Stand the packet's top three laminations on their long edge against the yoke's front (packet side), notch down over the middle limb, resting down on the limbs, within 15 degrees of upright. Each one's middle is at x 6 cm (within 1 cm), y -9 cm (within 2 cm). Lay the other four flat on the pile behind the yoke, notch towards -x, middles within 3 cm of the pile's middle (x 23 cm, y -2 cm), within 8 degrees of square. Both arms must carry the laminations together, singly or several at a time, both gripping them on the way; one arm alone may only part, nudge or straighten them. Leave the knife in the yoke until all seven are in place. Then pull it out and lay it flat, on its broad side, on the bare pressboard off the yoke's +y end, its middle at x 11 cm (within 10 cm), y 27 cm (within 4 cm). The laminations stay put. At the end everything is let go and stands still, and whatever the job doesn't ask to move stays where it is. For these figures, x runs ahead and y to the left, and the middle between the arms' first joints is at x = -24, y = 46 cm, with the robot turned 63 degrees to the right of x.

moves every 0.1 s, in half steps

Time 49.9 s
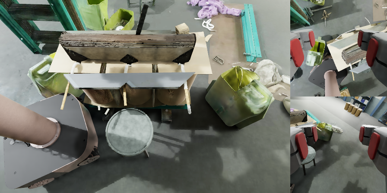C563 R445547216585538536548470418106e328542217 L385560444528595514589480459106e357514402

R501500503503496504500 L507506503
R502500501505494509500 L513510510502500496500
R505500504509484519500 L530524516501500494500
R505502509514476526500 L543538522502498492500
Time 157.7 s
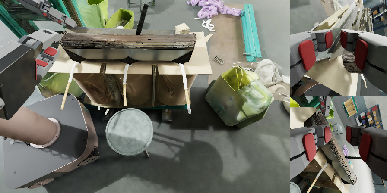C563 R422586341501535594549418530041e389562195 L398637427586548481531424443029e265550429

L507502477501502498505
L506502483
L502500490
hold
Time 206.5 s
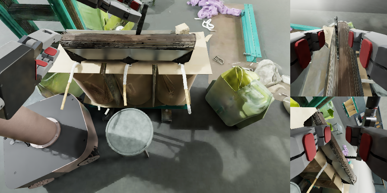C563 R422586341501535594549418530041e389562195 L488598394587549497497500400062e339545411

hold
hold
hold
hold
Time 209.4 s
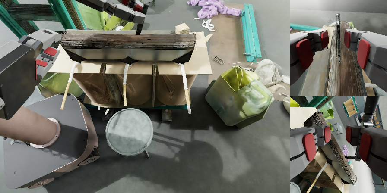C563 R422586341501535594549418530041e389562195 L493601395587549497497500400045e343542405

L516502499
L510500498
hold
hold
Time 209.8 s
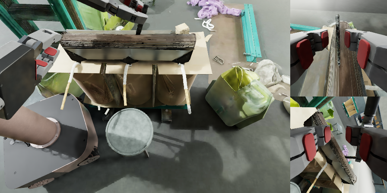C563 R422586341501535594549418530041e389562195 L494602394587549497497500400043e345541403

hold
hold
hold
hold
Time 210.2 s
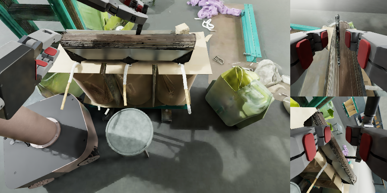C563 R422586341501535594549418530041e389562195 L494602394587549497497500400045e345541403

hold
hold
hold
hold
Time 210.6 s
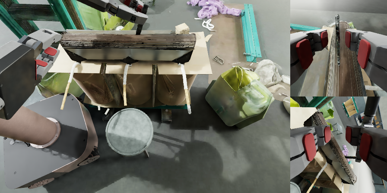C563 R422586341501535594549418530041e389562195 L494602394587549497497500400047e345541403

hold
hold
hold
hold
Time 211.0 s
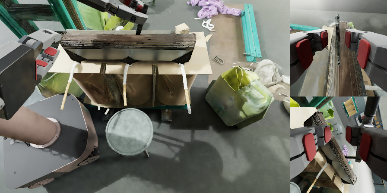C563 R422586341501535594549418530041e389562195 L494602394587549497497500400046e345541403

hold
hold
hold
hold
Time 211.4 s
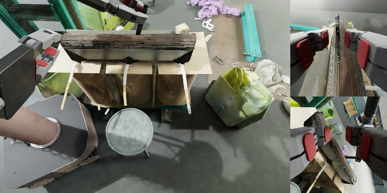C563 R422586341501535594549418530041e389562195 L494602394587549497497500400045e345541403

hold
hold
hold
hold
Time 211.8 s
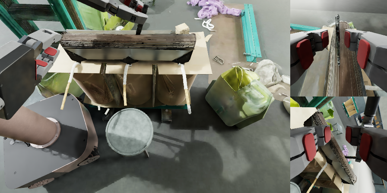C563 R422586341501535594549418530041e389562195 L494602394587549497497500400043e345541403

hold
hold
hold
hold
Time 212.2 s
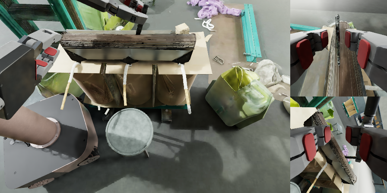C563 R422586341501535594549418530041e389562195 L494602394587549497497500400045e345541403

hold
hold
hold
hold
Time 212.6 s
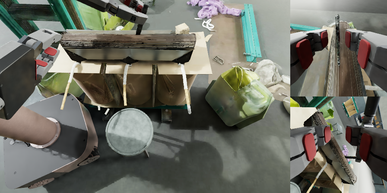C563 R422586341501535594549418530041e389562195 L494602394587549497497500400047e345541403

hold
L500502500500500500462
L499502497500500500464
L502502496
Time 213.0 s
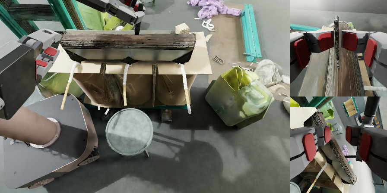C563 R422586341501535594549418530041e389562195 L494601394587548497497499400001e345541402

L502504496500500500505
L499504497
L498500499500500500505
L500498500500500500506
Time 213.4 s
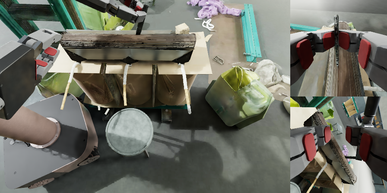C563 R422586341501535594549418530041e389562195 L495602393587548497497499400006e345540402

L503494499
L504482500500500500505
L506470501e508488530
L505460503499500502506e508484535
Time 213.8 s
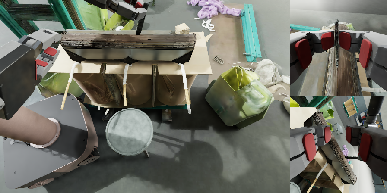C563 R422586341501535594549418530041e389562195 L495597393587549497497499400006e346539406

L505454503
L503442499501500498507
L499436502
L499442502500500500505
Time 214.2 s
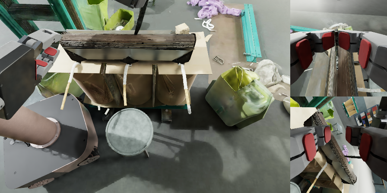C563 R422586341501535594549418530041e389562195 L496587394587549497497499400006e347536411

L499454502
L502474501e499502497
L502492501e496508489
hold
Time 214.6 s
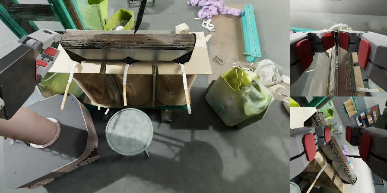C563 R422586341501535594549418530041e389562195 L496581394587549497497500400007e347535412

hold
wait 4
L499494502
L497486501
L492480503498498499500
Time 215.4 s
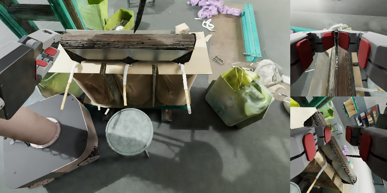C563 R422586341501535594549418530041e389562195 L495578394587549497498499400007e347536413

L487476505e493510501
L461482513489492506500
L437492521477484511500
L410502533469478514500
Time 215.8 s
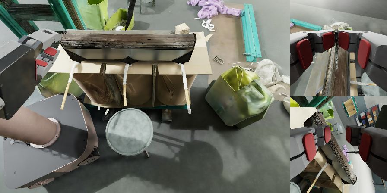C563 R422586341501535594549418530041e389562195 L485575398585553499507487401007e342539415

L391510539464474516500
L380514543460472519500e452544504
L381512541460472519500e456540495
L380514543458470518500
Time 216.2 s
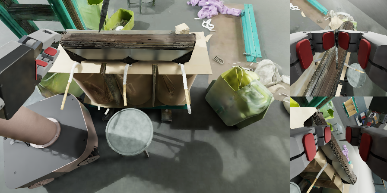C563 R422586341501535594549418530041e389562195 L462577406577563499528465411007e334547417

L377514542458472518500
L377526537458472518500
L375536532458470520500
L367558519457468522500e448540465
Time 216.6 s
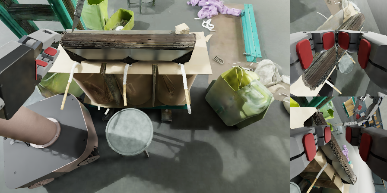C563 R422586341501535594549418530041e389562195 L435583413568573493552445435007e325552418

L364574511458468520500e439546447
L362590502455468521500
L361594499455468521500
L376592491457470517500e506498384
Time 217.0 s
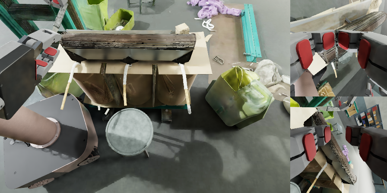C563 R422586341501535594549418530041e389562195 L402604415557580482575440472007e318559395

L387592487459470516500
L417598488474480512500
L450600483485488508500
L474598479491494505500
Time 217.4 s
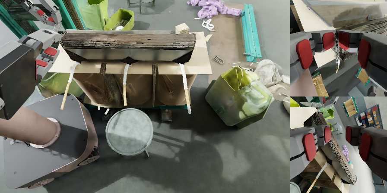C563 R422586341501535594549418530041e389562195 L387624412554580475582443493007e309561386

L486596474
L491576476
L495558482
L496530489
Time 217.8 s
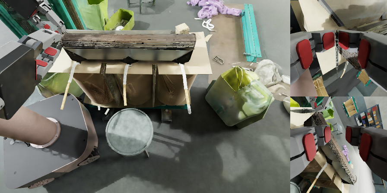C563 R422586341501535594549418530041e389562195 L386639408554580474582443494007e303562382

L497508496
hold
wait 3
L500506500
L500512500
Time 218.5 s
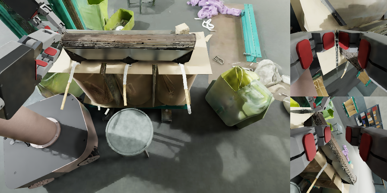C563 R422586341501535594549418530041e389562195 L386640408554580474582443494007e303562381

L500520500
L498524499
L498522499e476506509
L498518499e473506511
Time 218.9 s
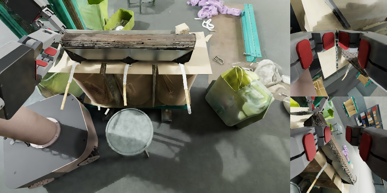C563 R422586341501535594549418530041e389562195 L386645408554580475582443494007e300562382

L496510498
hold
hold
hold
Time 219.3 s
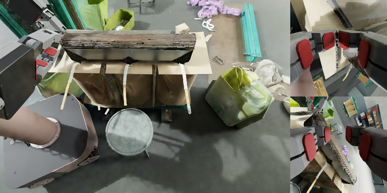C563 R422586341501535594549418530041e389562195 L386645408554580474582443494007e299563383

L500498500500500500524
L500494500500500500524
L498488499500500500507
L496486500
